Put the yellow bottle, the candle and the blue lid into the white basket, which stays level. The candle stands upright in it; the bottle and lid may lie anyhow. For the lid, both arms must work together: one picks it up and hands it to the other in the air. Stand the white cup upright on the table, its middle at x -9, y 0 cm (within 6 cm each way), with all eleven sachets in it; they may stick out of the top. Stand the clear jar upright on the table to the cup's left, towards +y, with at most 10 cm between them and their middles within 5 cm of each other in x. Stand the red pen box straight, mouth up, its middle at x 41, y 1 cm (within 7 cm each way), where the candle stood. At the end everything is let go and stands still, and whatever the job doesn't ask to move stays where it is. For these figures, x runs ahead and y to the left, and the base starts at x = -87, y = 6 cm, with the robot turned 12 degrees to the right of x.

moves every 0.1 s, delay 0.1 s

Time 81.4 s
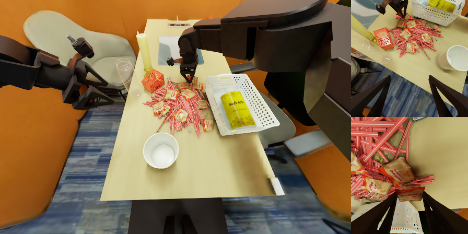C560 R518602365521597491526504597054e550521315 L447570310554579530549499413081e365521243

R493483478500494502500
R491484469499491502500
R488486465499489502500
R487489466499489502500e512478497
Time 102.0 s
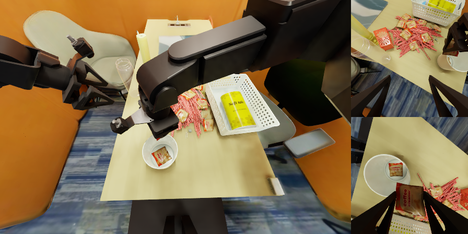C560 R484585285490599495446499584058e559513315 L447570310554579530549499413082e365521243

R502503479501497495500e477482499
R502502479503495495500
R501503480501496496500
R502504483500496497500
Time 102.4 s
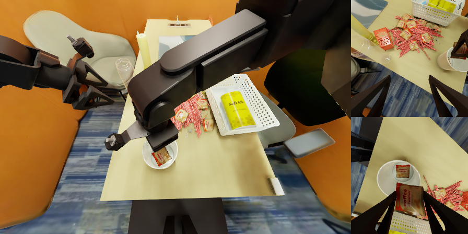C560 R485585278495600498444499583058e552508314 L447570310554579530549499413082e365521243

R500503486500497497500e482488498
R501504488501498497500e481485497
R501502491503497497500
R501503489501497498500
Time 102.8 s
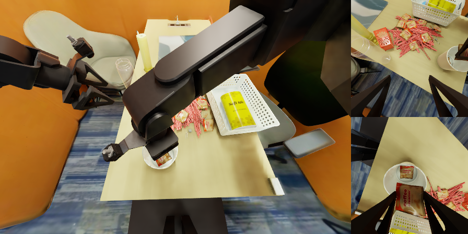C560 R485585274498600499443499582058e547505314 L447570310554579530549499413082e365521243

R501504488500497498500
R500503490500498498500
R500503493e490495498
R501503496e492495498
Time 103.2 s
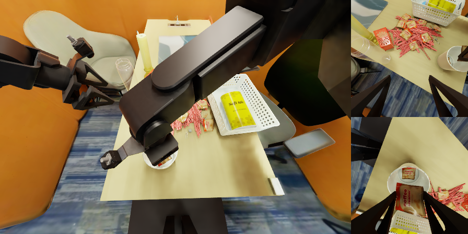C560 R485585272499600499442500582058e545504313 L447570310554579530549499413082e365521243

R501503498
R500503497
R500503496
R500502497
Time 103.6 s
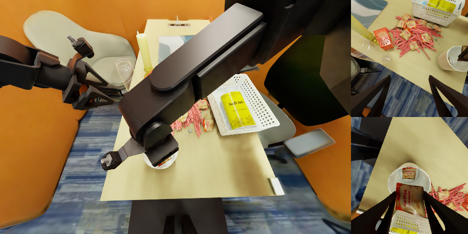C560 R485585272499600500441500581058e544503313 L447570310554579530549499413082e365521243

R500502498
hold
hold
hold
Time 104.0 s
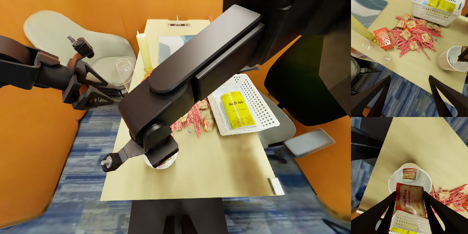C560 R486586272500600500441500581058e543503313 L447570310554579530549499413082e365521243

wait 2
R500505502
R501511503
R501514505
R500515504
R499515504
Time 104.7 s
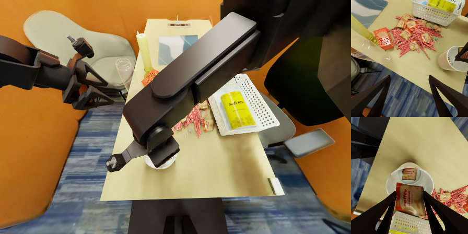C560 R486590273500600500440500580058e543505313 L447570310554579530549499413082e365521243

R499514502
R499514501
R499513500
R498513501e503520503
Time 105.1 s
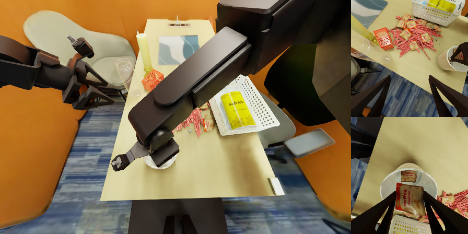C560 R486594273500600500440500580058e542509314 L447570310554579530549499413082e365521243

R498512500e504522503
R498508499
R499505503
R499506504
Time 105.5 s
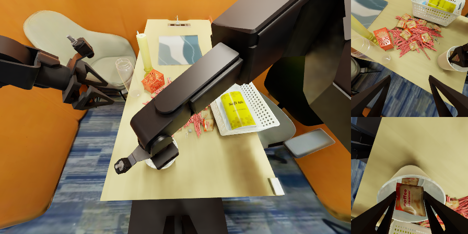C560 R486598272500600500440500580058e542514314 L447570310554579530549499413082e365521243

R499506503
R500508502
R499508502
R500508502e506515501
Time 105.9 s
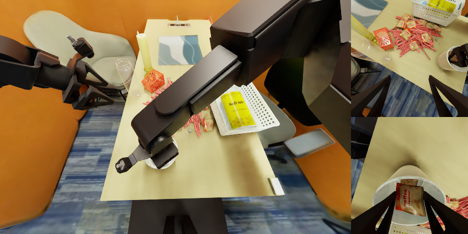C560 R486599273500600500440500580058e542515314 L447570310554579530549499413082e365521243

R500507502e507516502
R499505500498501500514
R499501504500502501505
R499500505
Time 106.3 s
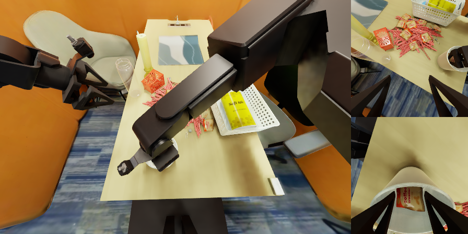C560 R486602271501600500439501579064e542519315 L447570310554579530549499413082e365521243

R499499504
R499499503
R500499503
R500500503
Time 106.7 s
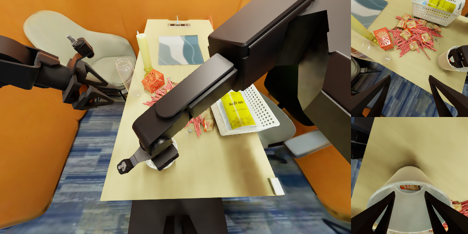C560 R486601272500600500440500580063e542519315 L447570310554579530549499413082e365521243

hold
hold
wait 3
R500496503500500500493
R500493506500500500493
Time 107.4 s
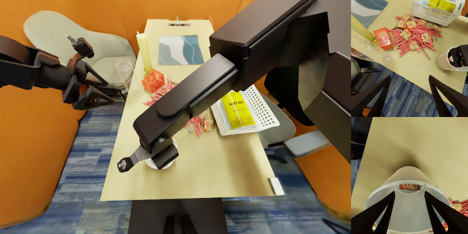C560 R486601273500600500440500580062e543519315 L447570310554579530549499413082e365521243

R500487506
R500483505
R500475504
R501469504
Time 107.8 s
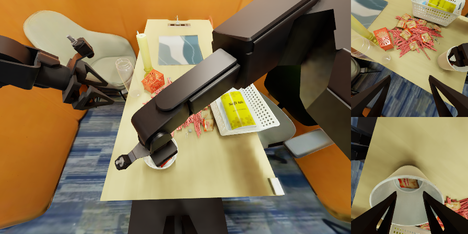C560 R485597274500600498442502581056e545516315 L447570310554579530549499413082e365521243

R501467502
R501468502e501462495
R503479506502501500511e502468495
R504489512503504500511
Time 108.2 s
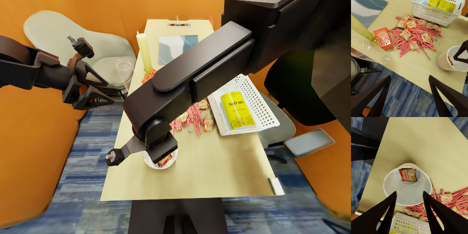C560 R485588274500600498442502581058e547509314 L447570310554579530549499413082e365521243

R506497515501509500507
R508498521501512500500
R510499528501517501500e520489498
R511499534501520501500e522489498
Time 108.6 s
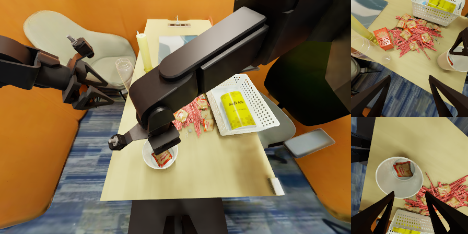C560 R487586280498600499453500588066e551505314 L447570310554579530549499413082e365521243

R514499539502520499500
R512499540502521500500
R512501539502521501500
R513502538501521500500
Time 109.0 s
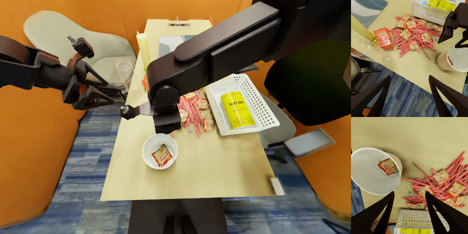C560 R491587296496600501484498599066e561505313 L447570310554579530549499413082e365521243

R513503538501521500500
R512505538501521501500
R512506536500521501500
R512507535499521500500
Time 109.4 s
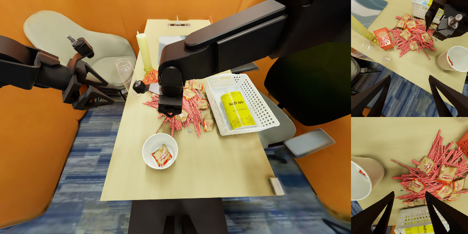C560 R494587309495600504509496599066e567506313 L447570310554579530549499413082e365521243

R511506535500521501500
R511506536500521501500
R511505536500521502500
R510504537501521502500
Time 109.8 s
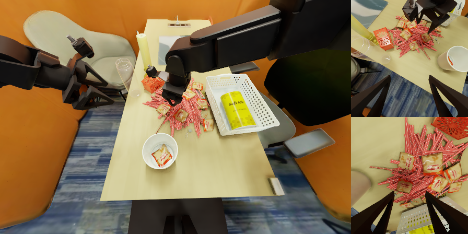C560 R499590325495600506541497591066e571509313 L447570310554579530549499413082e365521243

R510504536500521502500
R510504537500521502500
R510504538500521502500
R510504538501521501500
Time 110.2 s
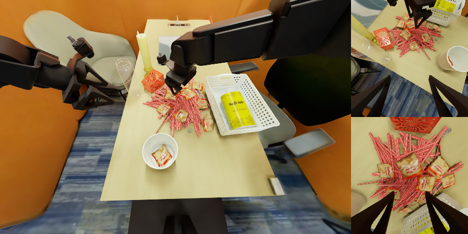C560 R503592339495600508566498575066e573513313 L447570310554579530549499413082e365521243

R509504537501521501500e498515502
R507504534500519502500e496515502
R501503521500512502500
R500504517500511501500
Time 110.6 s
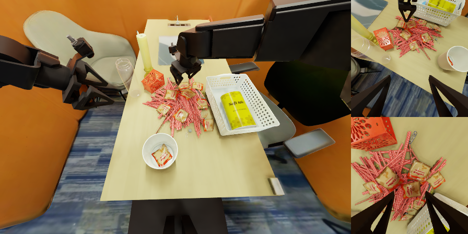C560 R509594353496599510583498555066e572518313 L447570310554579530549499413082e365521243

R496504516500511502500
R497508515500511502500
R497506508500507501500
R496504506500505500500
